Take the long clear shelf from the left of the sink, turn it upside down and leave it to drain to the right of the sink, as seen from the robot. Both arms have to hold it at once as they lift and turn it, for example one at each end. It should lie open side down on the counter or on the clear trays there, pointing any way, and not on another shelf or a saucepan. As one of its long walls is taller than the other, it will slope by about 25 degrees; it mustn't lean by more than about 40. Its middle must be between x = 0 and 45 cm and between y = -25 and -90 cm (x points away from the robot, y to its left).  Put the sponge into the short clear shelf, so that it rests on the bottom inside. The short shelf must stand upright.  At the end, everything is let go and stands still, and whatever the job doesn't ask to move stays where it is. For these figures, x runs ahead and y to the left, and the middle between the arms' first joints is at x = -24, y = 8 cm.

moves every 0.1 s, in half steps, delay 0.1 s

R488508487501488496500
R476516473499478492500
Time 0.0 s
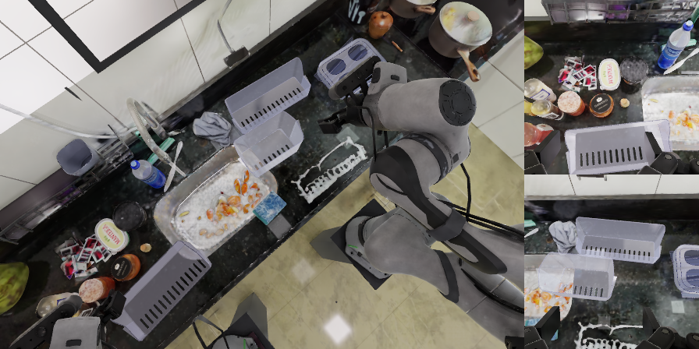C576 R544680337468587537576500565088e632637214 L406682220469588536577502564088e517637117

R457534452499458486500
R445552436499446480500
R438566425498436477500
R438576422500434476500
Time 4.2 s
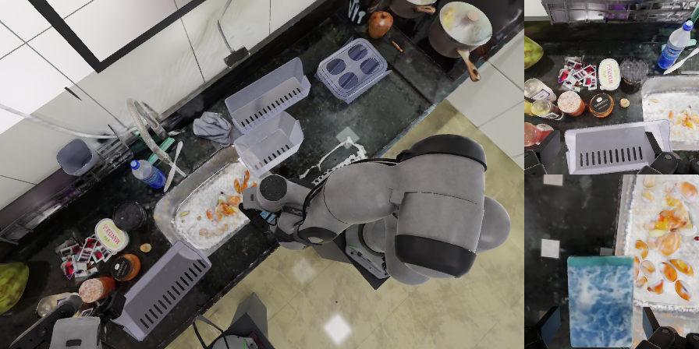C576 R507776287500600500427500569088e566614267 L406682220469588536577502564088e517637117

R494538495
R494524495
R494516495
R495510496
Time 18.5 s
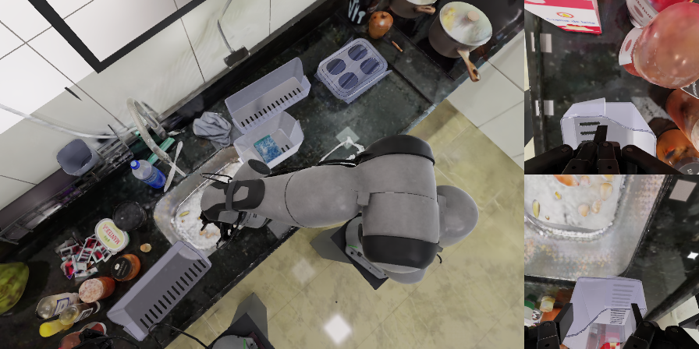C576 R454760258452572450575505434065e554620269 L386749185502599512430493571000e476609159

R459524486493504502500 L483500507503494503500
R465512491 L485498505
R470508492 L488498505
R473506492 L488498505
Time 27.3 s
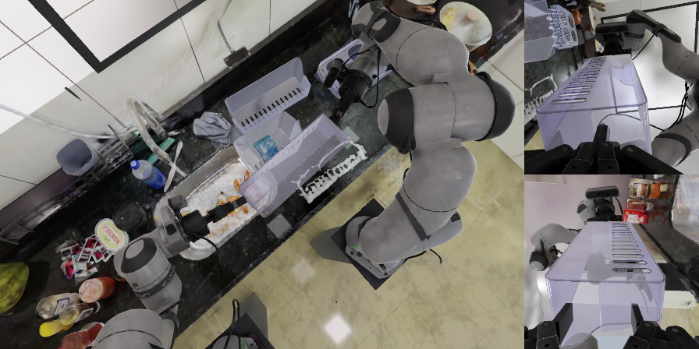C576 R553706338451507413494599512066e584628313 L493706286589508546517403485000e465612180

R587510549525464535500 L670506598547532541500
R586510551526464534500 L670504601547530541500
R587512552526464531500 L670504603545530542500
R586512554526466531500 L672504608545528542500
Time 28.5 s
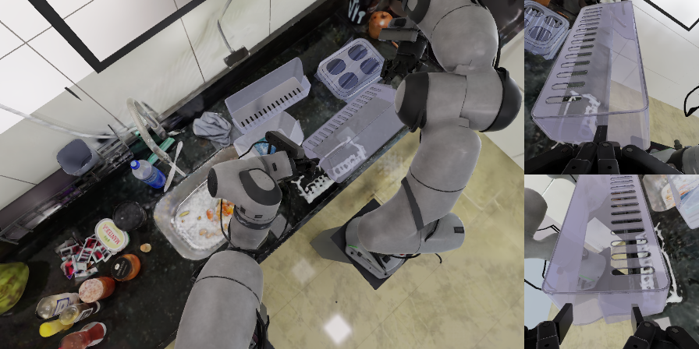C576 R607718371476557421451563560066e598638323 L547718317575560529560457432000e481619198

R572578552533474508500 L662554639519512546500
R567596551533476505500 L658566644517510544500
R551620542526480504500 L644590639514506536500
R536642532521484503500 L631608633513504530500
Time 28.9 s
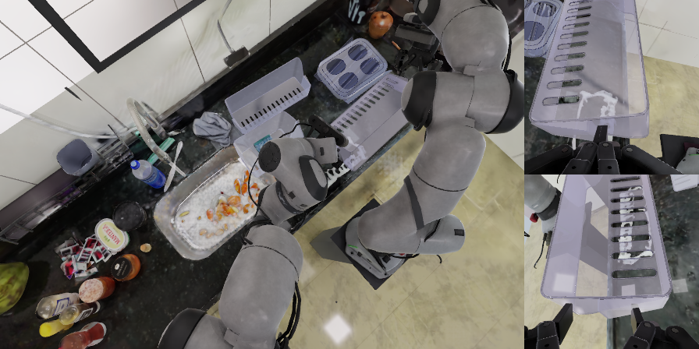C576 R624730384485576436442545568066e601639324 L564730328558577527564478426000e491629211

R512652513510490504500 L607616618513502519500
R493654496502494504500 L588616606512500511500
R473634482492496506500 L570594593511498502500
R461616471488498508500 L557570584513498498500
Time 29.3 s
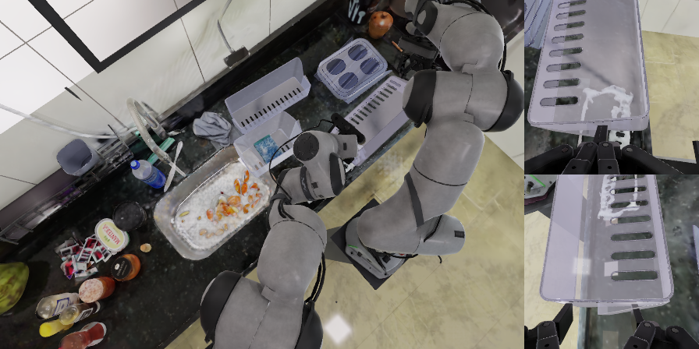C576 R633751392489583446440538571066e603644327 L572752334549584525564485425000e501643221

R454590465485498508500 L549538578514498493500
R449570461484498510500 L546516575515496492500
R446552458484500510500 L544498571515498492500
R446542455482500511500 L544490568516498490500
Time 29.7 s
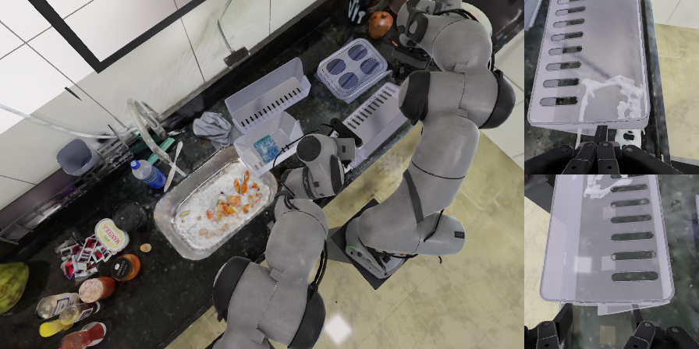C576 R634762393490584447440538571066e604649330 L573764336547585524565485425000e503651226

R444536454482500511500 L544484565516498490500
R441534451481500513500 L542486561516498490500
R439534452481500513500 L542492558515498492500
R437534450481500513500 L541498557515500492500
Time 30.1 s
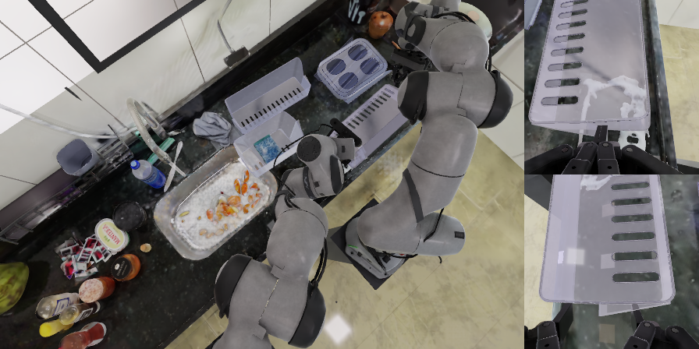C576 R635766393491584447440538571066e605651331 L573765337547584525565486425000e504653227

R436536452481500513500e508514507 L540502554514500491500
R434536451481500513500e508514507 L542506552512500492500
R436530449479500511500 L544500549512502492500
R438526449479500511500 L544492549514502491500
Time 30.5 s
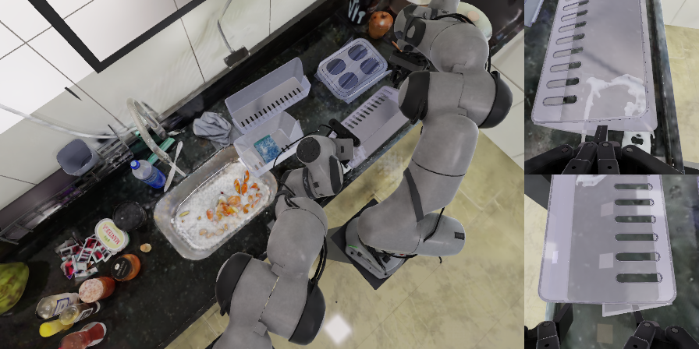C576 R635768394490585448440536571066e606652331 L573767338547585526566486426000e504654228

R438526446478500510500 L546490548514502491500
R438526446478500510500 L546490548514502491500
R438526446479500508500 L544490547514502491500
R438526446479500508500 L544490547514502491500
R438526446479500508500 L544490547514502491500
R438526446479500508500 L544490547514502491500
R453522459483500507500 L531490540511502494500
R471516472487500502500 L518492531507502495500
R488512484492498501500 L504492522505504497500
R504508495495498496500 L492492515503504500500
R511508502 L484490510
R519506509 L476490503
R525490514 L470472498
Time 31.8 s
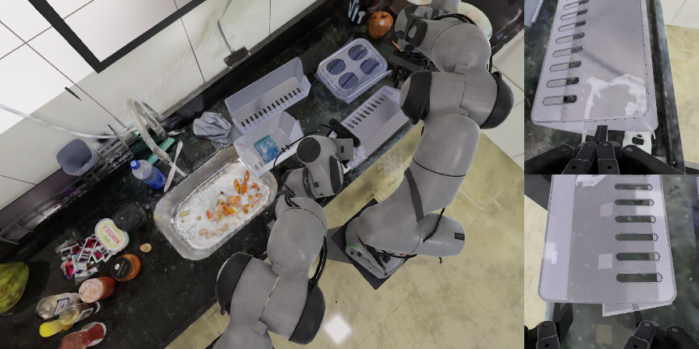C576 R635767394490585448440536571066e606652331 L573767338547584526566487426000e504654228

R531474519 L467456489
R534440522498496496522 L466416484500504500540
R533410521498496496522 L466384478499506502540
R528396517498496496520 L467372474497506503540
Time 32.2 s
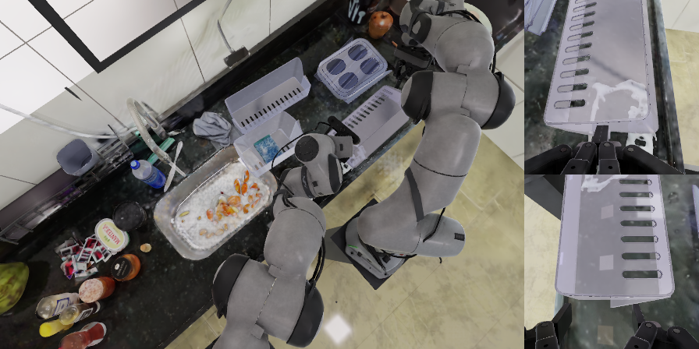C576 R637759396489584447440537571077e607651330 L572759340548583529566488426012e502650226

R526390512498496496511e516478482 L467374468495506503540
R523412507500496494500e516480485 L464404468493504505540
R520438504500496494500 L464436468493502505540
R517472502 L466472473490502505540
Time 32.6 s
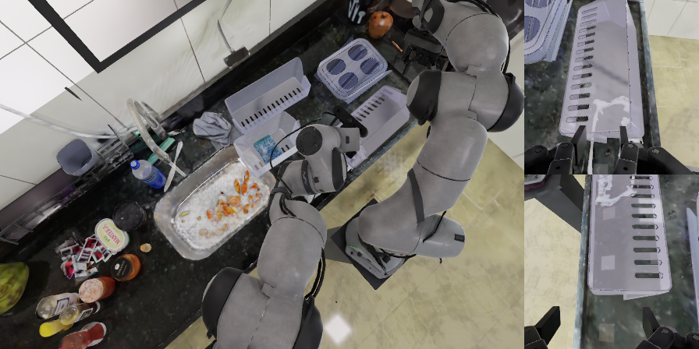C576 R638743397489585448439536571088e608647328 L571740339549582529565489425048e500642221

R516496500497498495500 L469498475490502505540
R513510501497498495500 L470508479492502506530
R514514502497498495500 L472512483493502505521
R514514502497498495500 L473508485493502505512
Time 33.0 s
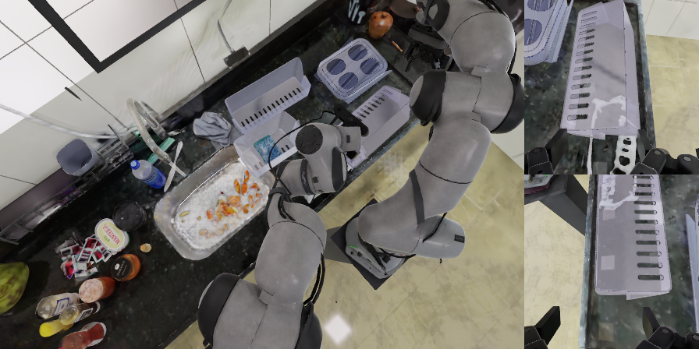C576 R638741397489585448439536571088e609646327 L571739338548583529565488425085e499639219

R517514502497500495500 L475506486493502505500
R514514502 L476502487495502503500
R510512504 L482498490
R506508505 L491496492
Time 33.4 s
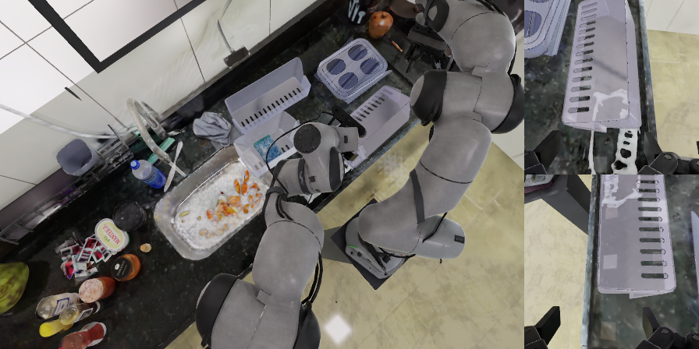C576 R640742397491584447439537570088e609647327 L568740337547584526565488425088e498639219

R502502507 L500496494
R499498507 L505498497
R497496503 L508500499
L507502501
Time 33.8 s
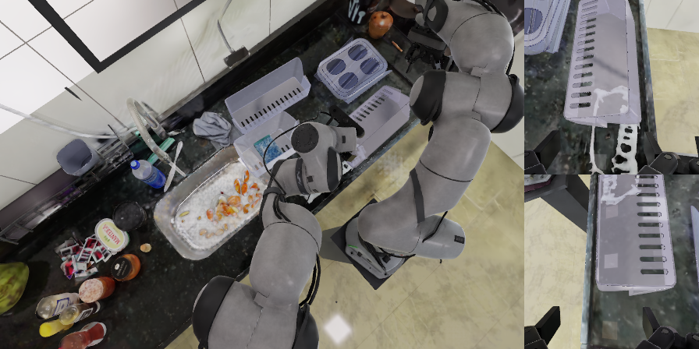C576 R640743398491584447440538570088e610648328 L567739336547585526564487424088e497638218

L503502503
L500502506
L498502506
L499502504
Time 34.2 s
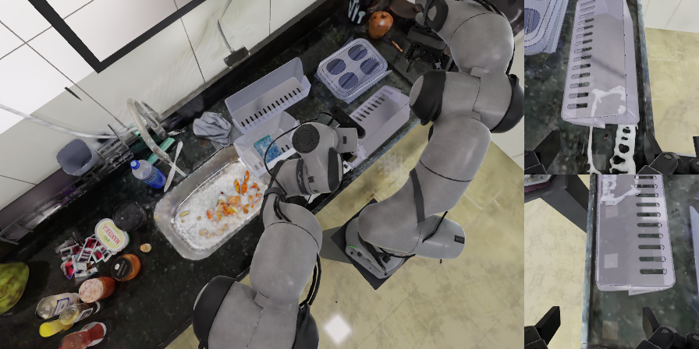C576 R640742398491584447440538570088e610648328 L567739336547584525564487424088e497638218

L502502504
L502502504
L503502503
L502502504
L502502504
L502502504
L502502504
L502502504
L502502504
L502502504
L502500504
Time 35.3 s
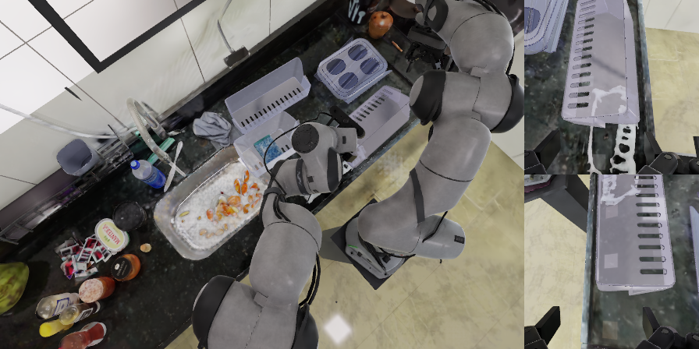C576 R640742398491584447440538570088e610648328 L567740336547584525564487425088e497638219

L502500504
L502498504
L502498504
hold
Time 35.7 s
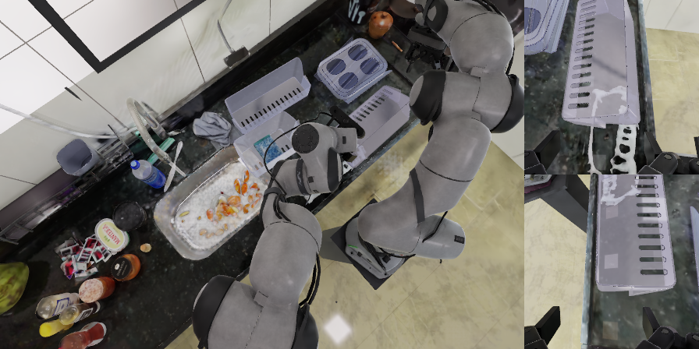C576 R640743397491584446440538570088e610648328 L567740336547584526564487425088e497638219

hold
hold
hold
hold
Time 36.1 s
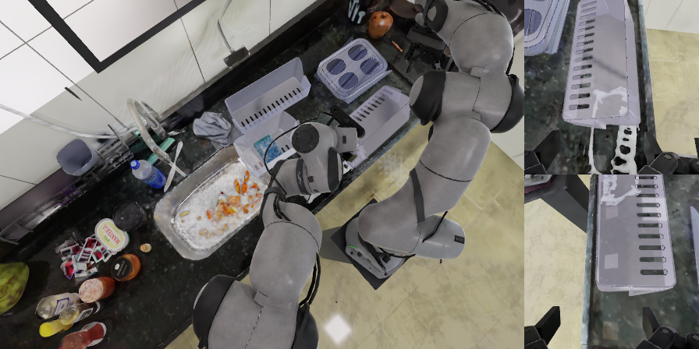C576 R640743397491584446440538570088e610648328 L568740336547584526564487425088e497638219

done
